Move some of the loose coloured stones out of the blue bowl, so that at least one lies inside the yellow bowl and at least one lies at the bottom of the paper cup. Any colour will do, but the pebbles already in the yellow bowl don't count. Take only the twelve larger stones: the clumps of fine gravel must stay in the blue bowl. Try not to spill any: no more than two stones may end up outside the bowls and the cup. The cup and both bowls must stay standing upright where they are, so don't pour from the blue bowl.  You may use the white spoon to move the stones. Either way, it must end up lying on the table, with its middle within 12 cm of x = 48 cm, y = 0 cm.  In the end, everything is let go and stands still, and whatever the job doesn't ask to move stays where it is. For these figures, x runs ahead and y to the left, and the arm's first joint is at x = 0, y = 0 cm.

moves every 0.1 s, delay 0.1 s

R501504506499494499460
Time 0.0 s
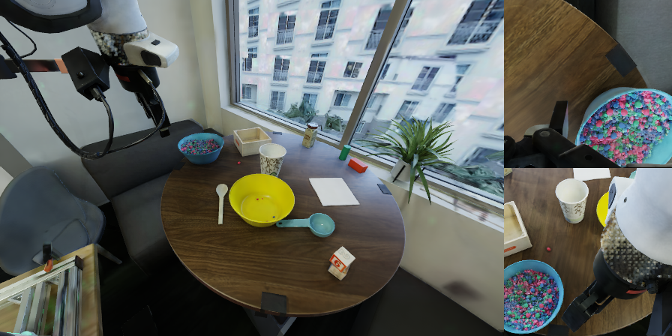C538 R438553353492596525435476572088e375481238

R501508513497487497460
R503516525496481496460
R505521536494477495460
R507524545494475494460
R509526550494475494463
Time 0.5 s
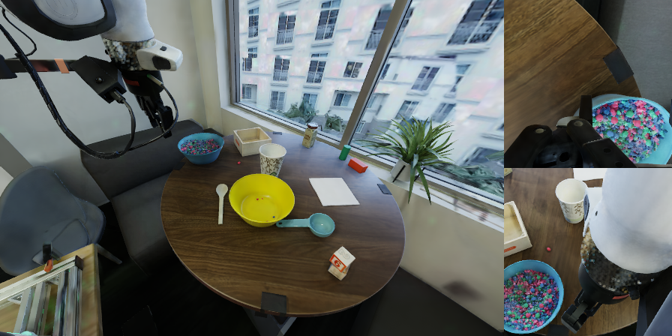C538 R437557358492598520423481561053e379480243

R509520542496480496472
R510520542496480496481
R510519542496479495490
R509515536496482495500
R508517539496481495500
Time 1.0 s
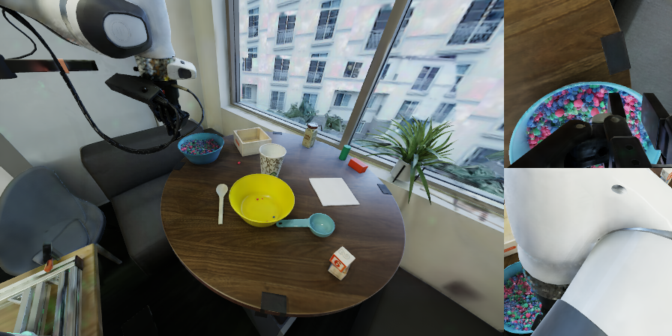C538 R439566371492599512409488540020e390481257

R508517539496481495500
R507515536496482496500
R507514533496483497500
R506512528497485497500
R506510523497487497500
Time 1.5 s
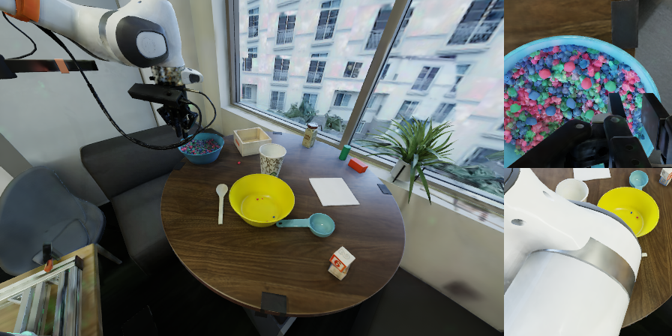C538 R440573383495600507402494520020e398484269

R505507518497488497500
R504505515497490498500
R503504512496490498500
R503503510496490498500
R503504509496489497500
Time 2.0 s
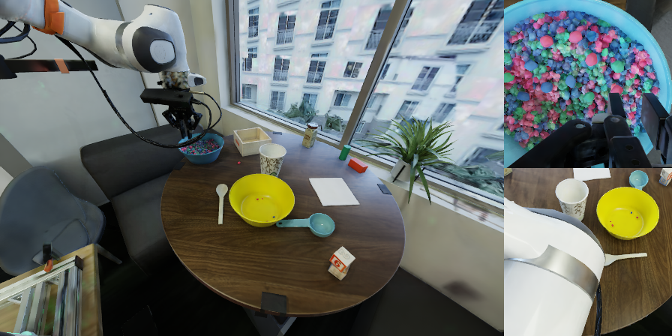C538 R441577389497600504400497508020e401487275

R502504509496489497500
R502503507497490498500
R502501505497493499500
R502499502498496499500
R502498501498498499500
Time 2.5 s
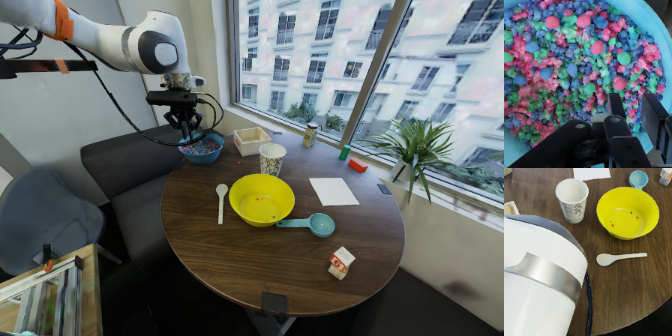C538 R442579391499600502400499498020e403489278

R502497500
R501497500
R501498501
hold
hold
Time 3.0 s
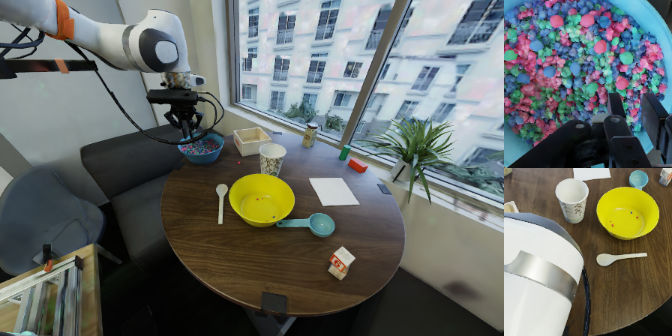C538 R442578391500600500400500496020e403489279

hold
hold
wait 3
R500508497
R500516496
R500521495
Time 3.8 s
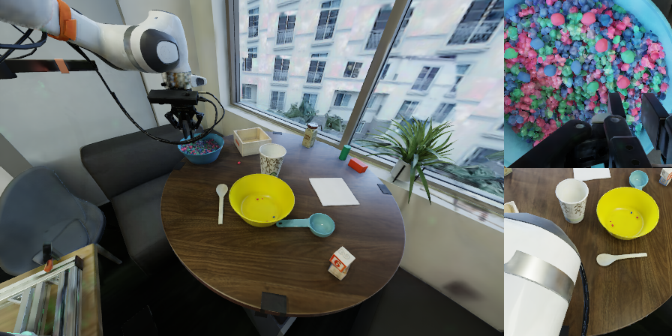C538 R442579391500600500400500496020e404490280

R501523496
R501522498
R502518498
R502516499
R503513499
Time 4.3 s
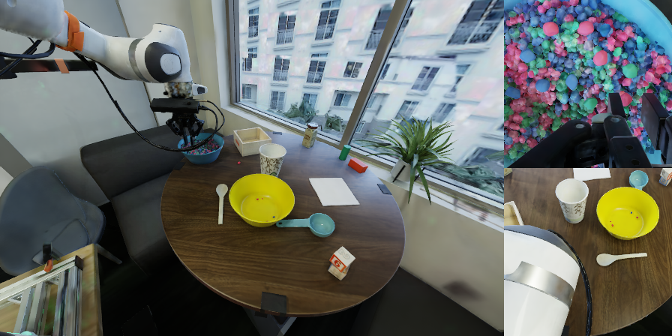C538 R441586390499600498400499496020e404491281

R503512499
R503512499
R503512498
R503510498
R503508498
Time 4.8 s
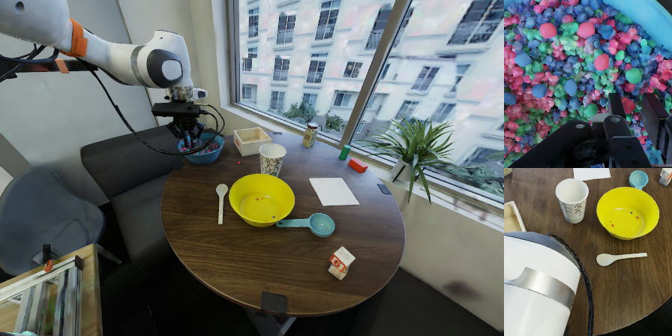C538 R441589391499600498400499495020e405491282

R503506498502501499480
R503506498502501499480
R502505498502501499483
R502504497501501499492
R501502496501500500493
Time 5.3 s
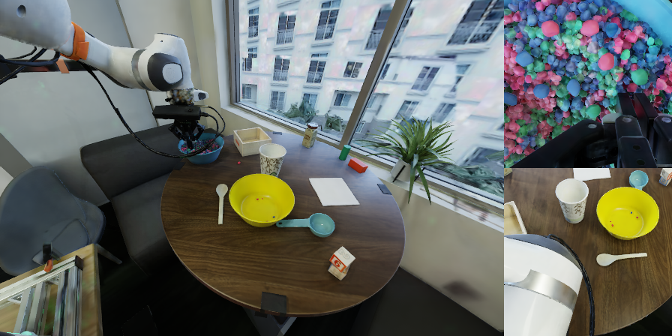C538 R442590391500600500400500496008e405491282

R499500496500500500493
R499499496
R498499497
R498499498
R498499498
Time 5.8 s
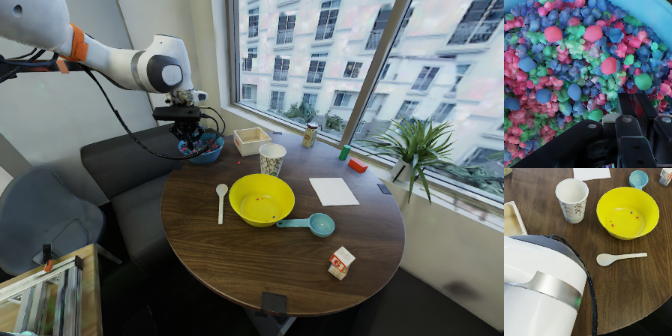C538 R443591390500600501400500496008e405490281

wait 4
R500486499
R501473498
R512459487
R524448478500499501493
R534455472501498501493
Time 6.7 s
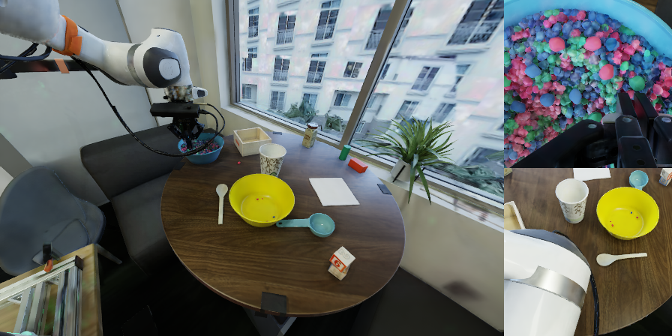C538 R444586387501600499400501496008e404489278

R537468469502497501493
R536481470502496501493
R524492478501497502493
R522496478501497502493
R523496477501496502493
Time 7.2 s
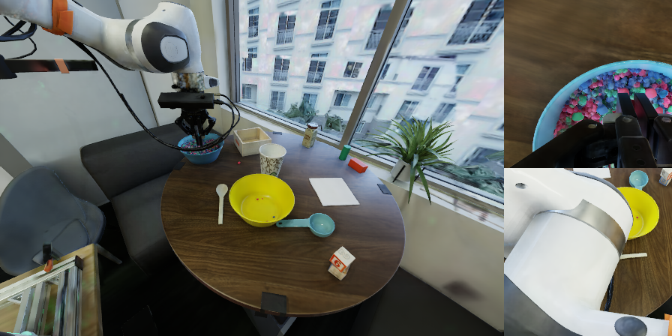C538 R457577375501600499400501493008e402486271

R527495473501496501493
R523494479502497501493
R524493478502497501493
R525493478503496501493
R529494475503495501493
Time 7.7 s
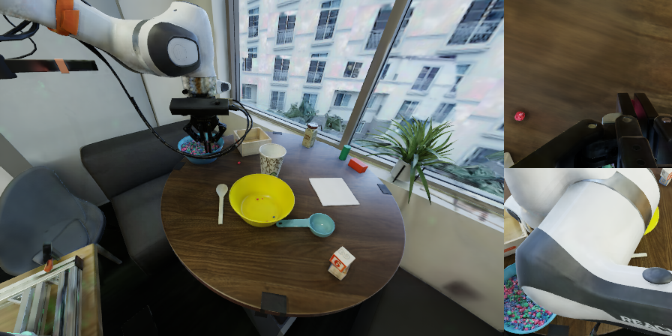C538 R467577365501600498401500488008e403485268

R524494481503496501493
R525494480503496501493
R527494480503496500493
R531494477503495500493
R525494483503496500493
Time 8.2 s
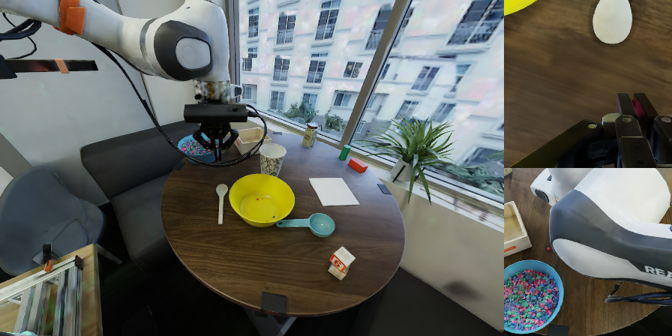C538 R477577354500600498401499483008e403484265

R527494482503496500493
R528494481503496500493
R532494477503496500493
R526494483503497500493
R528494482503496500493
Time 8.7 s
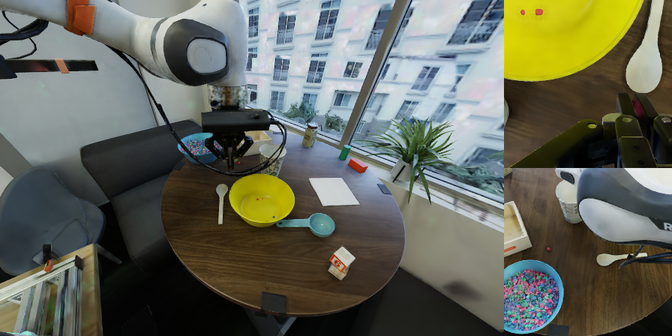C538 R488577343500600497402499479008e404484263

R529494482503496500493
R533494478503495500493
R528494484503496500493
R529499484503496500493
R531504485503496500493
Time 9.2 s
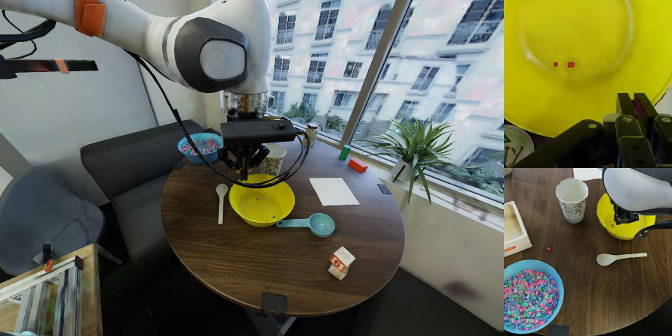C538 R497577332499600497403499474008e406484261

R535510483503496500493
R530509490503497499493
R526520497503497499493
R520525503503497499493
R516529506503497499493
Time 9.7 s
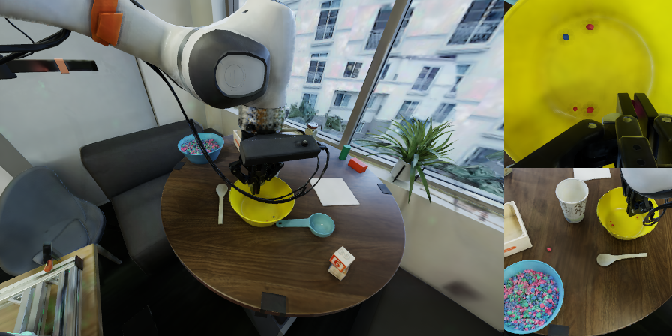C538 R505581323499600497404498470008e409485260

R515528506503497499493
R515522506504497499493
R513517507504498499493
R512513509504499499493
R511510510503499498493
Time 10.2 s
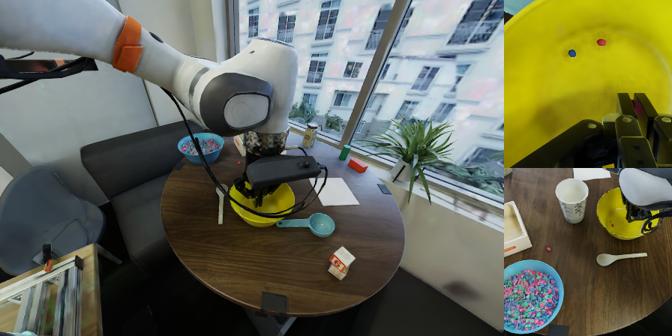C538 R507591322498600498406498467008e412486262

R510509510503499498493
R510509510503499498493
R510509510503499498493
R510509510503499499493
R510506510503499499493
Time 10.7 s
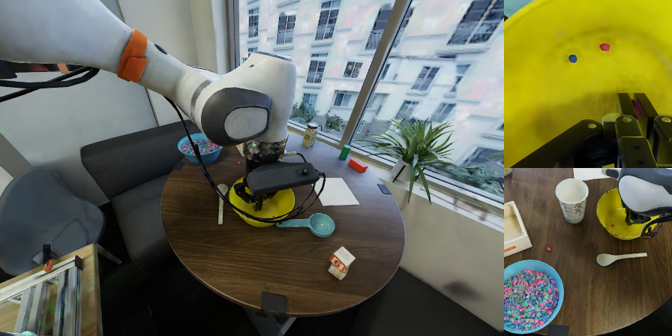C538 R507595322498600498406498466008e413487263

R510503510503500499493
R511501511503500498493
R511499510503500498493
R510499510503500498493
R510499510503500498493
